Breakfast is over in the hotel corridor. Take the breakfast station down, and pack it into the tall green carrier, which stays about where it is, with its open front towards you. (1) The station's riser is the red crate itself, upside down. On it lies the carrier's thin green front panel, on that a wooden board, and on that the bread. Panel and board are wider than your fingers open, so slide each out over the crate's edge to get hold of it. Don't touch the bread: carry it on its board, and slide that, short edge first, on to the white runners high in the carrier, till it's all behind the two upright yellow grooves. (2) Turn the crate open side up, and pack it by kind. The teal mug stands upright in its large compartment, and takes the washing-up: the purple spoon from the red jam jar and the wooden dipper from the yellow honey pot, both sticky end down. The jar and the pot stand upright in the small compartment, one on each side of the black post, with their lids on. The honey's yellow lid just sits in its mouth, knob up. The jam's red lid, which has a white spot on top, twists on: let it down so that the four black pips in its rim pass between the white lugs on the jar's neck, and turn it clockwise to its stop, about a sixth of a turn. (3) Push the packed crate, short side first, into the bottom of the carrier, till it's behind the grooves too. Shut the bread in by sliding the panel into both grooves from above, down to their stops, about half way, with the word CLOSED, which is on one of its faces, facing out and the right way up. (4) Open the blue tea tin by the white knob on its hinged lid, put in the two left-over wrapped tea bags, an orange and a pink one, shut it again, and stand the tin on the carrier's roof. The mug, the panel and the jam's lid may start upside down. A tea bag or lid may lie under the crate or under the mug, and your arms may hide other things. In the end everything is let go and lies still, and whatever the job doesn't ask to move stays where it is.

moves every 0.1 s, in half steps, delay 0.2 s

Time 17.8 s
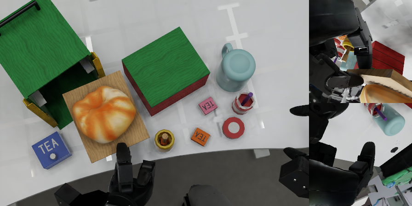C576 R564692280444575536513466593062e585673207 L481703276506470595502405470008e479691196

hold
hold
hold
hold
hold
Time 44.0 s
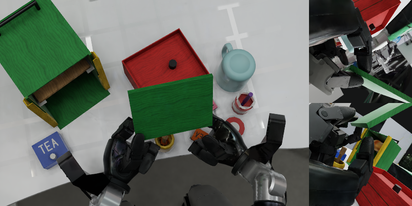C576 R522698282437423507463538585038e550696225 L489691281555425536505460409008e471694208

R484480507
R489486502e504500501 Le500500500
R487484504
R489488502502498502490
R495492503
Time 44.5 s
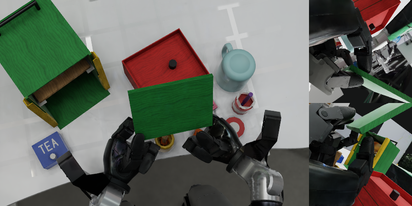C576 R519695283437422508463539584038e549696225 L489691281555425536505460409008e471694208

R496494501500500502466
R498496500500500500470
R498496500500500500481
R500496500502500500494
R500498500502500500494
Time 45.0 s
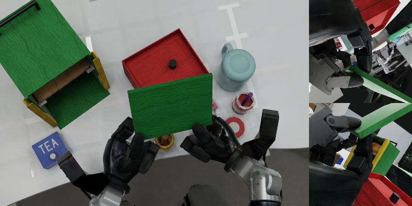C576 R518694284438422508462538584009e549696226 L489691281555425537506460409008e471694208

R500498500502500500494
hold
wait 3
L500502500500500500521
L500502500500500500521
L500502500500500500517
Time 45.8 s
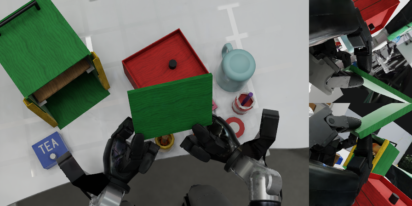C576 R518694284438422507463538585009e549696226 L489691281555425536506460408008e471694208

L500502502500500502511
L500502502500500502509
L500502502500498500507
L500500502500498500506
L498500502500498500505
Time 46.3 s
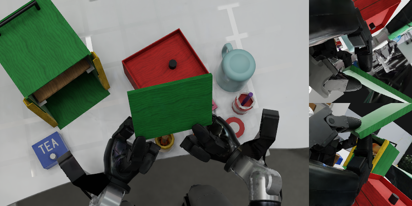C576 R518694284438422507463538585009e549696226 L489691281555425536505460408018e471694208

L498500500500500500505
L491502496500500500505
L483502493500500500505
L480504490500500500505
L481504492500500500505
L483504493500500498505
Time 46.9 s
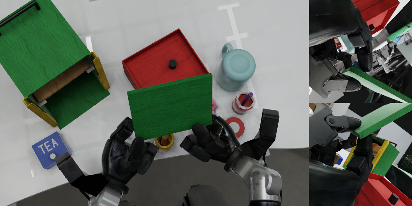C576 R518694284438422507462538585009e549696226 L488691280556425536506460408019e471693207

L481504492498500498505
L481504492498500498505
L483504493
L489502496
L492502499
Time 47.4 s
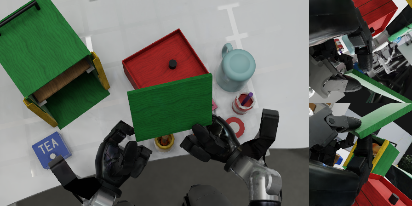C576 R518694284438422507462538585009e549696226 L485692279557426535505460408019e469693206

L494500499
L496500499
L496500499
L496500499
L496500499
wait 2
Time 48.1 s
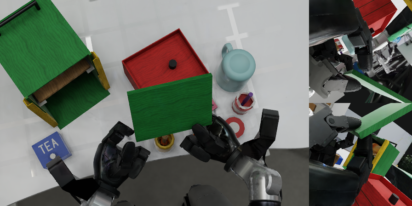C576 R518694284438422507462538585009e549696226 L484692279556425536505460408019e468693206

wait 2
L487492502510490510500
L477484504523480521500
L466482510536468537505
L461484513542462547505
L461490515544460555505
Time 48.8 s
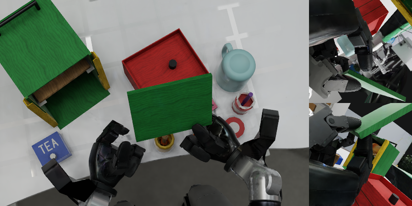C576 R518694284438422507462538585009e549696226 L481691279557426534514467406019e469693206

L463492511544460559505
L468494510543462565506
L470494509540464567506
L476492508538468568506
L478492506536470568506
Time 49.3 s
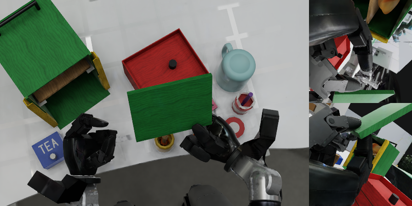C576 R518694284438422507462538585009e549696226 L473688281574441533545508411020e470694211

L483492505533472571506
L485492503533474573506
L487492502530478575506
L489492502528480577506
L494492501526484578506
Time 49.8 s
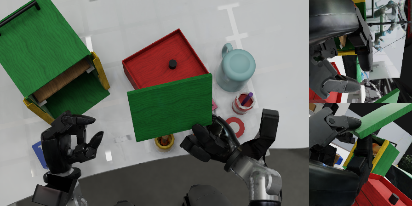C576 R518694284438422507462538585009e549696226 L468686282588474539547553429022e468693217

L496490501524488578506
L498488500522492579506
L500486498522494579506
L505482497521500581506
L505482497521502581506e464482497
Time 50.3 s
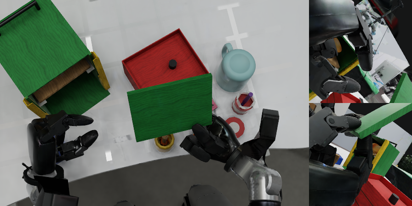C576 R518694284438422507462538585009e549696226 L467685282586518547514582444024e462691219

L505480495519504581506e462480497
L509482494518508579506
R499490518512498490495 L511480494518510577506
R497478536526496479495 L509480494516512576506
R502476555542494463495 L514478490518516577506
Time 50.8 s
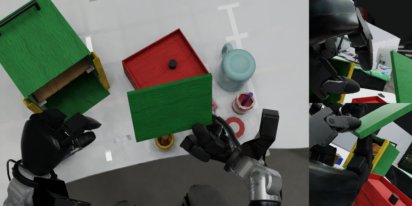C576 R518693284438422506462537585009e549696227 L469682280565558549461581456025e455687219

R508480563548494452495 L516478489518518577505
R508484556551488449495 L518478489518522575505
R504484545552484451495 L521478488518524575505
R498486532555478456495 L525480486519526573505
R496486524559474458495 L527480485519528571505
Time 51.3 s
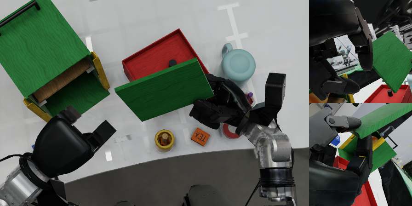C576 R519688296419445478463519591009e556694242 L472677278531580551417549473026e448682221

R493484515560472461495 L532478484521530569505
R490484510560470463495 L532478482524530568505
R489482504561470467495 L539478479526534564505
R487480502563468467495 L541478479527536562505
R486478497565468470495 L547476476527538560505
